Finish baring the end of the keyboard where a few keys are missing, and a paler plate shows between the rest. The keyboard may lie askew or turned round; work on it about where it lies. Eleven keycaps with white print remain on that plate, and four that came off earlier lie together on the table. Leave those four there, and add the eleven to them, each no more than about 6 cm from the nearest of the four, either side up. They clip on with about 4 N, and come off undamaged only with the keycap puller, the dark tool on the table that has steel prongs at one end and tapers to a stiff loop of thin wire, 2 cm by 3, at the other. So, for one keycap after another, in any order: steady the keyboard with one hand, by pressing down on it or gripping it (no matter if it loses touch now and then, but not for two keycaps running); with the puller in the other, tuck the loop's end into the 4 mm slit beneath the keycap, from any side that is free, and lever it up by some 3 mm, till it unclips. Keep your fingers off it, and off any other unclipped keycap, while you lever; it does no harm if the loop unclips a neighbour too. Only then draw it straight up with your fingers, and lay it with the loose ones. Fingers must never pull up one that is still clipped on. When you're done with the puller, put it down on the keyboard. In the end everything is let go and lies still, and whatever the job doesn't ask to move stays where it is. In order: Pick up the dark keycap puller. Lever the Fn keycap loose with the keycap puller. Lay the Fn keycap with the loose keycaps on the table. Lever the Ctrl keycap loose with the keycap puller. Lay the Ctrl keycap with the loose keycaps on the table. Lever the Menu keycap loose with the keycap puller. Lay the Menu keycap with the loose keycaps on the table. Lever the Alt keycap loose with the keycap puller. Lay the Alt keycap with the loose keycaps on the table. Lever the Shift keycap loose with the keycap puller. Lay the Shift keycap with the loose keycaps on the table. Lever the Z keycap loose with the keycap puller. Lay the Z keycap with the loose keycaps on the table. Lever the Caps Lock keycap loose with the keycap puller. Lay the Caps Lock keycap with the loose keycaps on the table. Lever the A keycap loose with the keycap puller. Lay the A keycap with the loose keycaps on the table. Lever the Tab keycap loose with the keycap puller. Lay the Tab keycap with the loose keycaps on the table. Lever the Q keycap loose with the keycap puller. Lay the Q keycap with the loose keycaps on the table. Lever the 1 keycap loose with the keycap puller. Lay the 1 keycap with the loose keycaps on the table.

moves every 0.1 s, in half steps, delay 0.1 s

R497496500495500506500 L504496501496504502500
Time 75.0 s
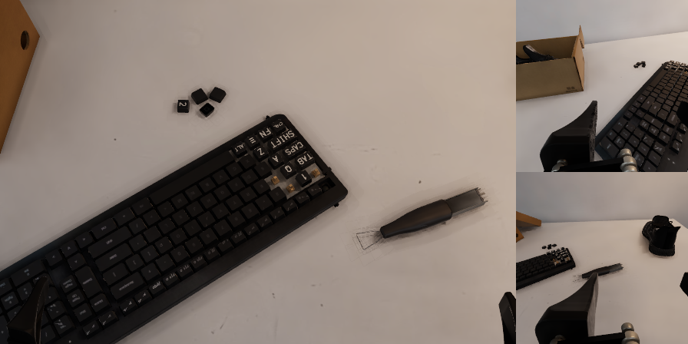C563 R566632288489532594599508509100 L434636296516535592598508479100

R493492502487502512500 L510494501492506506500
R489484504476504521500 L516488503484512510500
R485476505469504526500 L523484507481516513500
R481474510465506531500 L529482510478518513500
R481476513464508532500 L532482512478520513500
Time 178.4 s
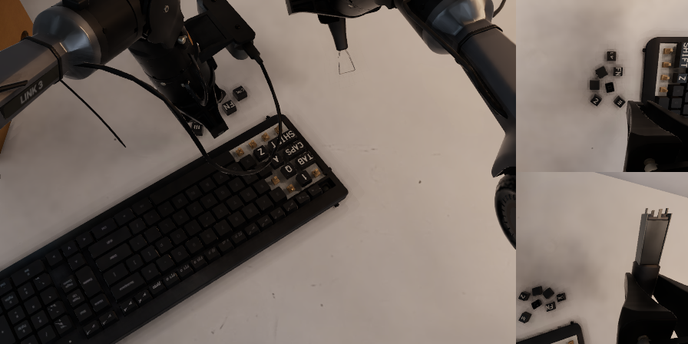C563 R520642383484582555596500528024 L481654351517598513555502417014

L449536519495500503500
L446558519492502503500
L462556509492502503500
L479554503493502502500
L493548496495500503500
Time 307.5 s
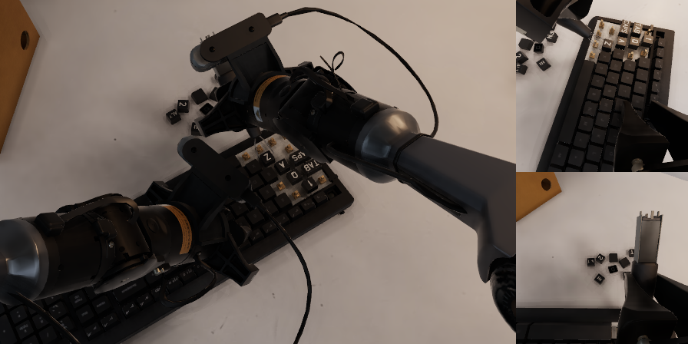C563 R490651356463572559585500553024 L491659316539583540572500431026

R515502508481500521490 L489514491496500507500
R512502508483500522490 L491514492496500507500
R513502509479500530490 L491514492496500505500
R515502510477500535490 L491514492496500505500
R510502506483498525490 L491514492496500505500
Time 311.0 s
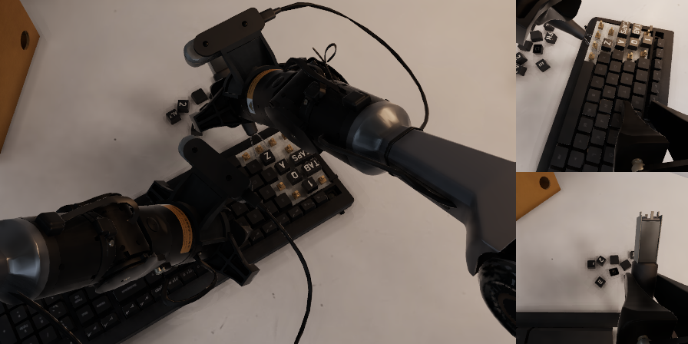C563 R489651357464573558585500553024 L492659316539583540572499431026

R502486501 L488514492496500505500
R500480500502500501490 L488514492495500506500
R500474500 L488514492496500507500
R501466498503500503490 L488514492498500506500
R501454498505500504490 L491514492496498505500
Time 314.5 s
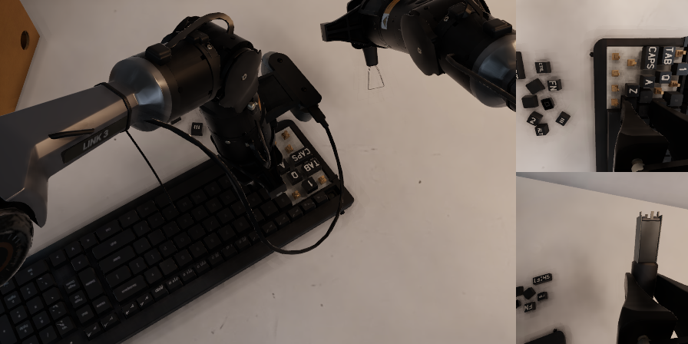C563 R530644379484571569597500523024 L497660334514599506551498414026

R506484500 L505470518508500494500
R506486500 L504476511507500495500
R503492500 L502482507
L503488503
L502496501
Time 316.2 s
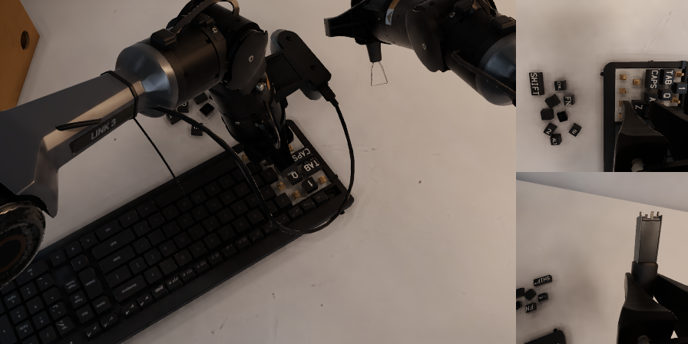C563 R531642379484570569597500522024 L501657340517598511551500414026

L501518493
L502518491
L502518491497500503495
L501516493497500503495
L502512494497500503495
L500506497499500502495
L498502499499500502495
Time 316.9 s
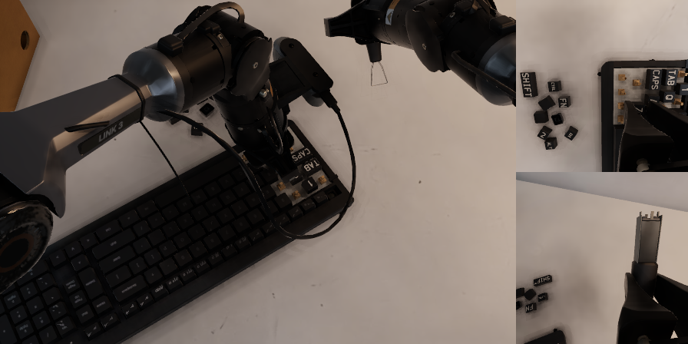C563 R531642379484570569597500522024 L501660339516598510551500414021

L497500500499500502495
L497500500500500500495
L497500500500500500495
L497502500500498500495
L499500502500498500495
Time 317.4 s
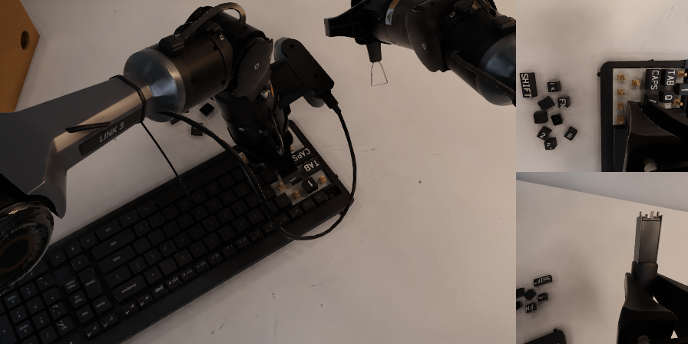C563 R531642379484570569597500522024 L502660339516598510551500414014

L499500502500500500495
L499496502500500500508
L500490503
L502486504501500498500
L503484505
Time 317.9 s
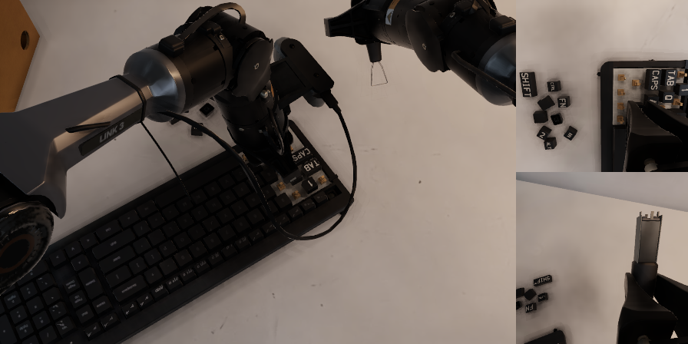C563 R531642379484570569597500522024 L502660339516598510551500414014

L503484505
L503482505
L503482505503500497500
L503482505
L503480505
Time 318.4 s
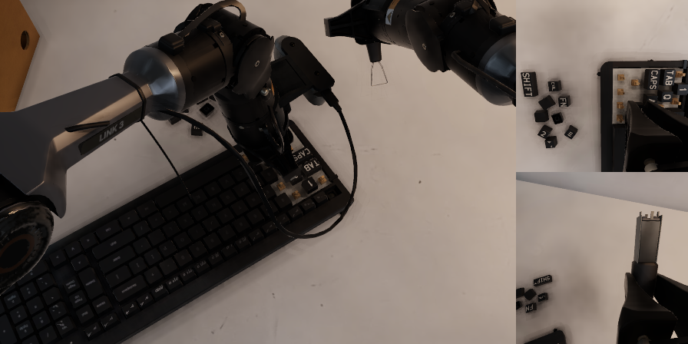C563 R531642379484570569597500522024 L502659339516598509551500414014

L503478505
L503478505
L503476505
L503476505
L503478505
L503478505505500497500
L503478505505500497500
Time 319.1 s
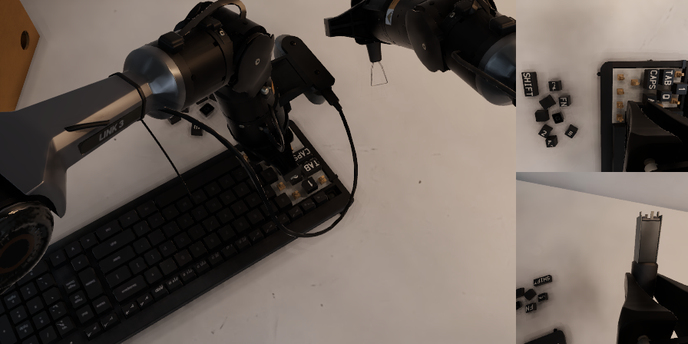C563 R531642379484570569597500522024 L502658339516598509551500414014

L503482505
L503486505
L502492504
L503498503
L502500501
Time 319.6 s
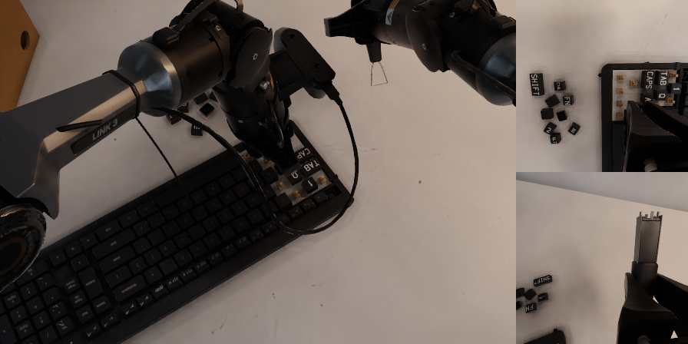C563 R531642379484570569597500522024 L502656339517598511551500414014

hold
hold
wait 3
L485498514
L468496528
L450494544
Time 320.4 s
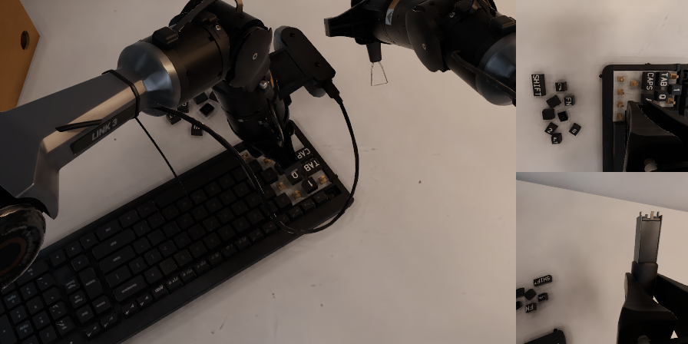C563 R531642379484570569597500522024 L501656340517598512552501414014

L434496554
L441498546496500502500
L440506543493502502500
L439514545492502503500
L446518537490502502500
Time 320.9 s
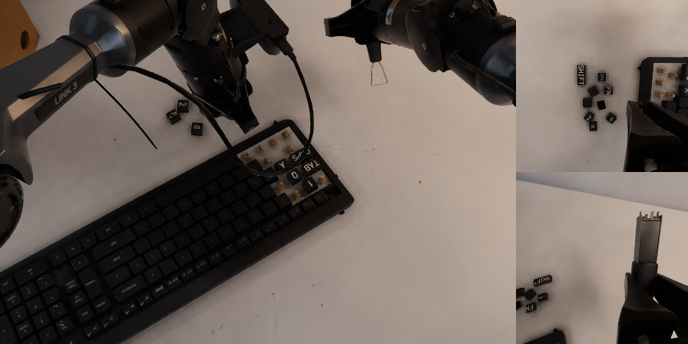C563 R531642379484570569597500522024 L490653353517597515553503415014

L442522539490502502500
L439524542490502502500
L444524539493502502500
L446536537493502502500
L444546539492502501500
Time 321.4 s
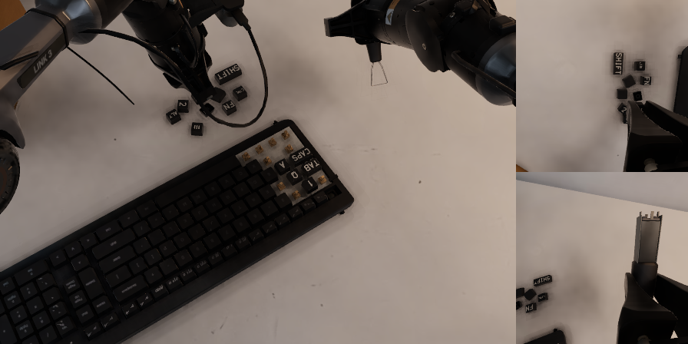C563 R531642379484570569597500522024 L479654362516598513553503415014

L454548531492502501500
L473546516492504501500
L489540501493502499500
L500534494493504499500
L504530490494502498500
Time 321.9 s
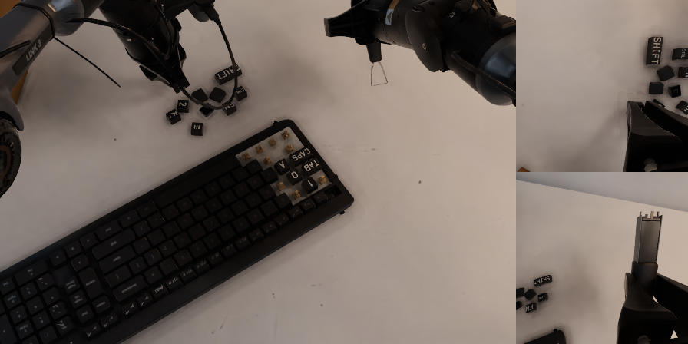C563 R531642379484570569597500522024 L470661369515598513554502416014

L502526491494502498500
L502522491
L502518491494502500514
L501518493494502500507
L501518493
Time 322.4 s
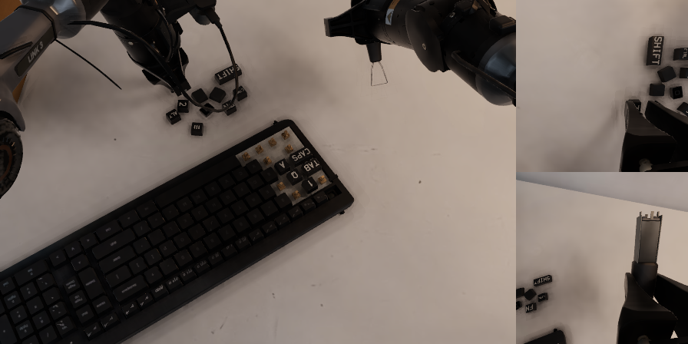C563 R531642379484570569597500522024 L470662369516598512553502416021

L501516493
L500508494
L501504496
L500502497
L498486496
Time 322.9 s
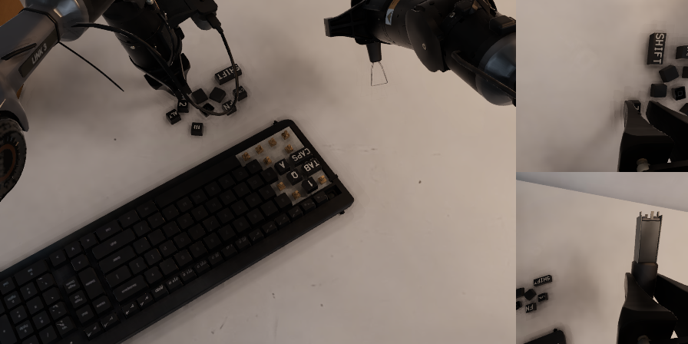C563 R531642379484570569597500522024 L471664369516598511553501415021

L498470496
L516454479503496497506
L532440464508492494506
L540438458512490492500
L551448451515488489500
L553460443516486488500
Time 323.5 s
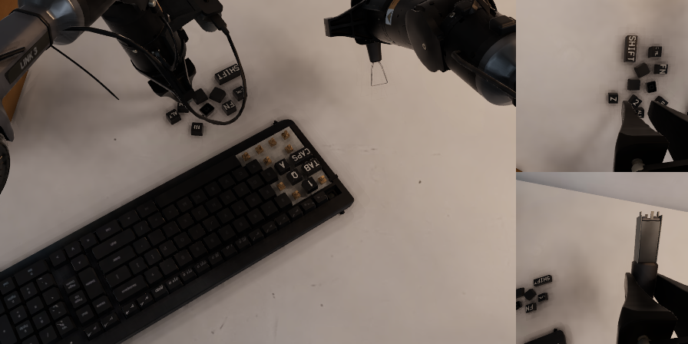C563 R531642379484570569597500522024 L474657362517598511555500416026

L550468443516486488500
L546474439516484488500
L544478435519484487500
L539480438518484489500
R484500491500496500490 L533484436519486487500
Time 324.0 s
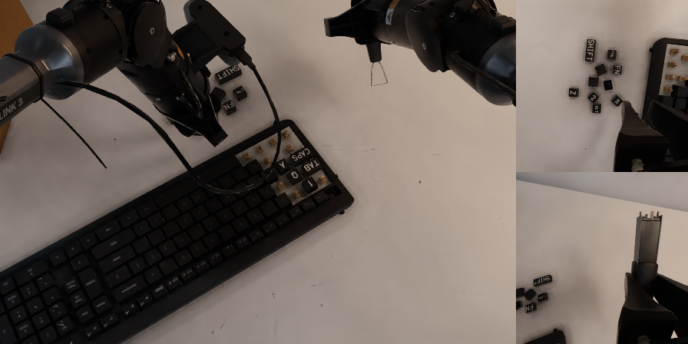C563 R531642379484570569597500522024 L483654347522595520562502422026

R466498484500490500490 L527486433518486486500
R458498479500488500490 L524488436518488486500
R438502464500482500490 L521490436516490485500
R425506455499478502490 L520492435516490485500
R419508450500476500490 L518494434516492482500
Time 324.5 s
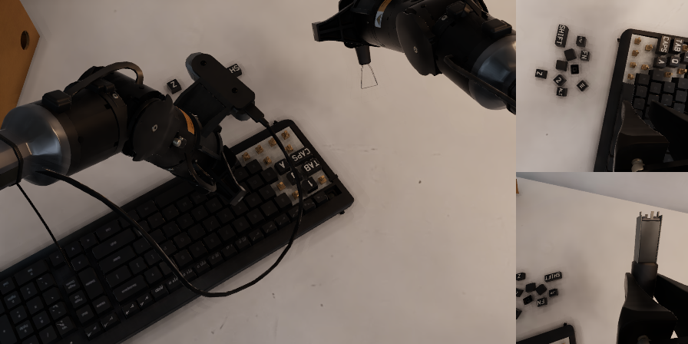C563 R525641376480570569596500528024 L487655332526592529569503427026

R416508447500476500490 L523496435514494481500
R419508444500476500490 L526496437513496479500
R420508443500476500490 L527496439512496481500
R427510446500478500490 L520492462510498485500
R439510451500482500490 L515486486508498488500
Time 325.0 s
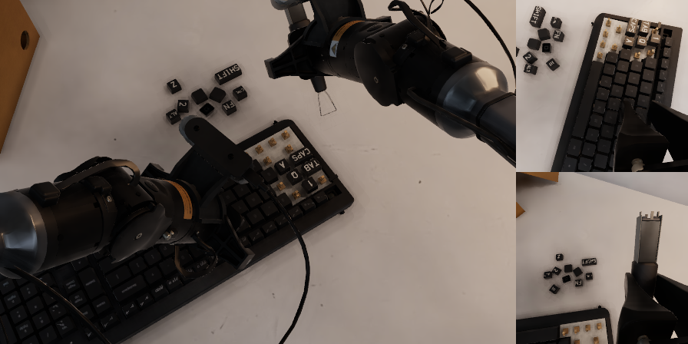C563 R511642367471570565591500541024 L489657318533588535572501430026

R449510458500484500490 L510484501507500492500
R459508464500488500490 L510484504505502494500
R467506471500490500490 L509486502504502495500
R473506476500492500490 L509486502504502495500
R477506480501492498490 L507488501
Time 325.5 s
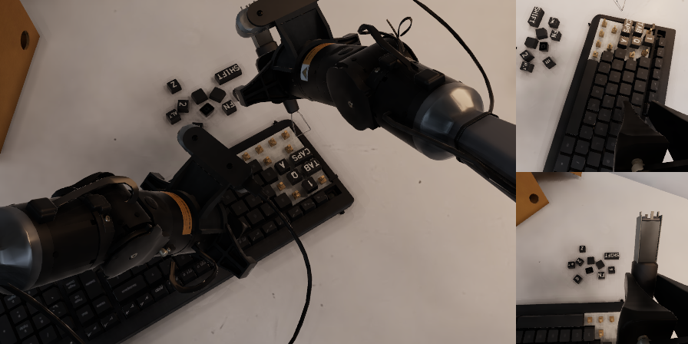C563 R501643360464571561587500550024 L490656316535586537573500431026

R483512485 L507492501
R489518491 L504496501
R492520493
R494524495498498499490
R495528493
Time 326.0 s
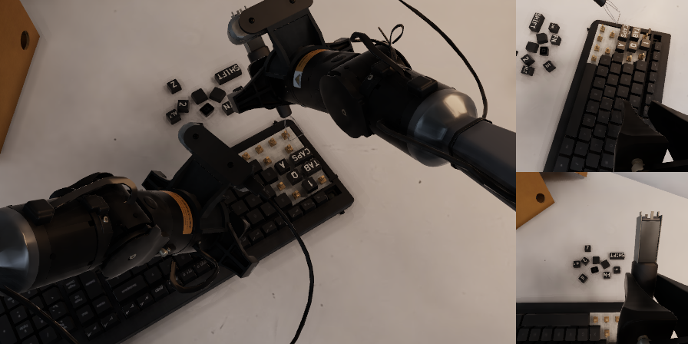C563 R499643359463570561586500552024 L491655316536585538572500431026

R495528493
R495526493
R495524493
R497522492
R497522492
R497522492
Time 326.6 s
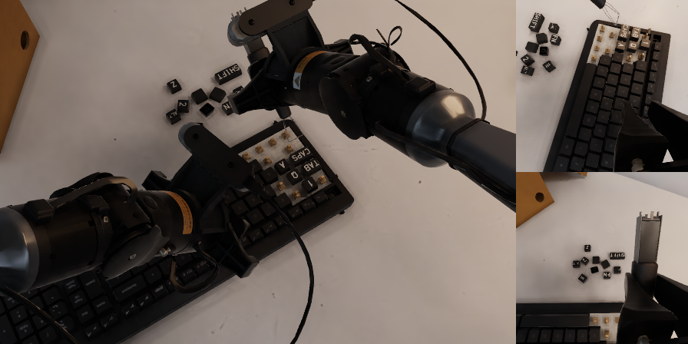C563 R499644359463570561586500552024 L491655316536585538572500431026

R497518495
R497510497
R498504499
hold
hold
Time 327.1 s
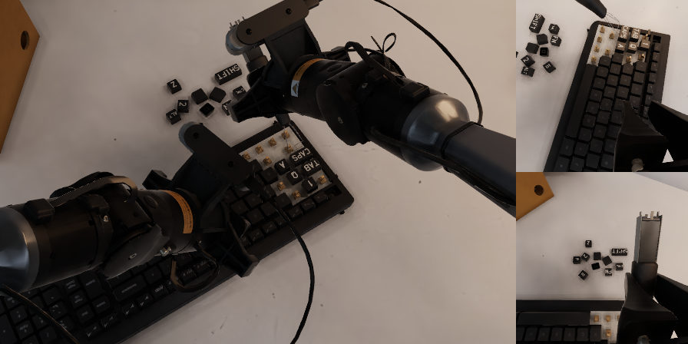C563 R499646358463571560585500553024 L491655316536585538572500431026

hold
R500510500498500499490 L498514499
R500520500497500497490 L498526499
R500524500 L497532495
R499524502496500499490 L492542491
R499516502 L486540488
R499510502 L488536487
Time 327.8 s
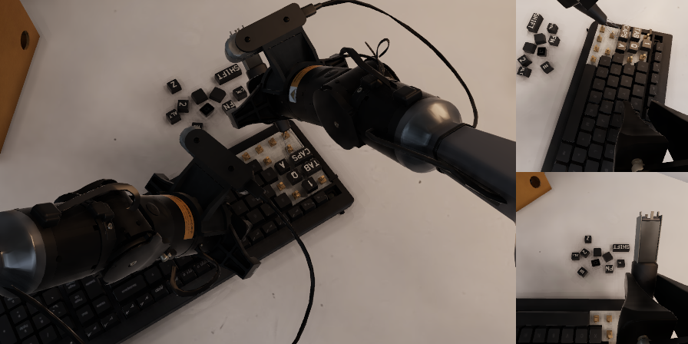C563 R499650357464573558585500553024 L492657317538584539572500431026

R500504503 L488530487
L489524491
R502502501 L491520492
R503502500 L491520492
R503502497 L489520491
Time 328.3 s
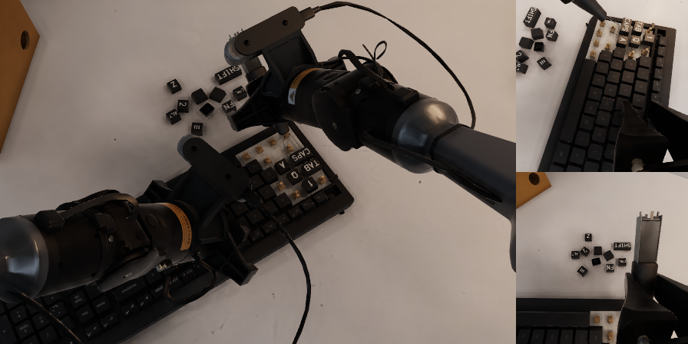C563 R499651357463573558585500553024 L491659316538584540572500431026

R505504494 L489520491
R507504492 L489520491
R508504491 L489518491498500506500
R509504489 L489518491498500506500
R509506489 L491516492496500505500
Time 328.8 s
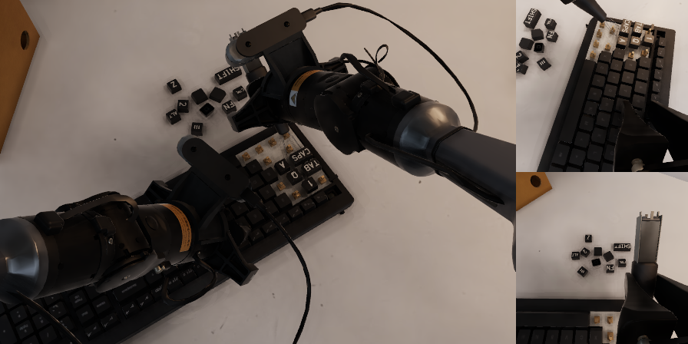C563 R499651357463572559585500553024 L491659316539583540572500431026

R508506491 L491516492496500505500
R507506492 L491514492495500506500
R507506492 L491514492496500507500
R507506492 L491514492498500506500
R505506494 L494512492
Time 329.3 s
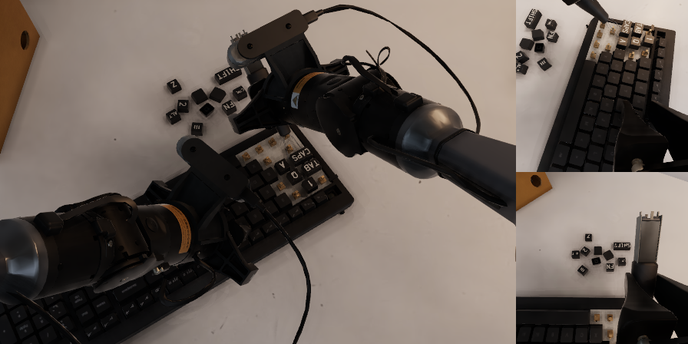C563 R499651357463572559585500553024 L491659316539583540572500431026

R504504495 L494512492
R504504495 L492512493496500505500
R503504497 L492512493496500505500
R503504497 L492514493496502505500
L494512492
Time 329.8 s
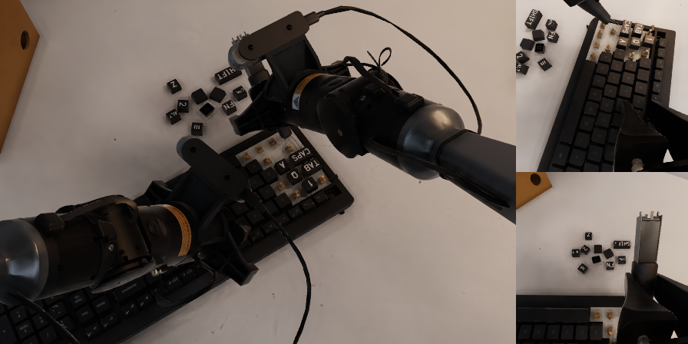C563 R499651356463572559585500553024 L491659316539583541573500431026

L494512492
L492512493496500505500
L492512493498500506500
L494512492
L494512492
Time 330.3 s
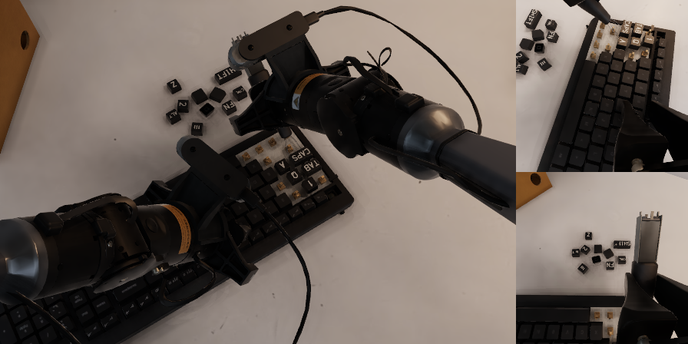C563 R499651356463572559585500553024 L491659316539583541572500431026

L494512492496500505500
L492512493496500505500
L492512493496502505500
L494512492496502505500
L494512492496502505500
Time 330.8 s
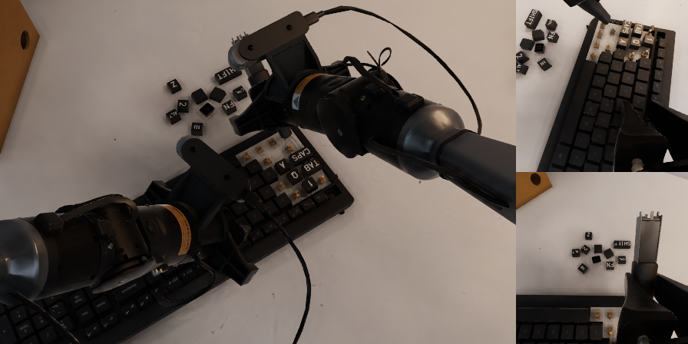C563 R499651356463572559585500553024 L491659316539583541572499431026

L492512493498500506500
L494512492498500506500
L494512492496500505500
L494512492496500505500
L494512492496500505500
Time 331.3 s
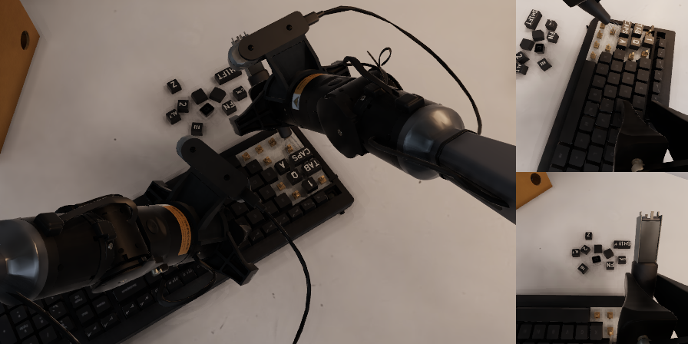C563 R499651356463572559585500553024 L491659316539582541572500431026

L494512492498500506500
L492512493498502506500
R506502505491500511490 L494512492496500505500
R512502508483500522490 L494512492496502505500
R515502510477498533490 L492512493496502505500
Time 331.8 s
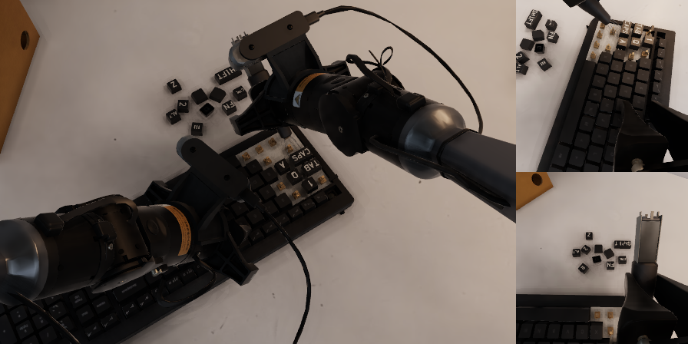C563 R500651356461572558585503553024 L491659316539582541572500431026

R515502510474498538490 L492512493498500506500
R509502508482498527490 L492512493498500506500
R503502505492498515490 L491512495498500506500
R494502500507498492490 L491512495496500505500
R489502498516498476490 L491512495496500505500
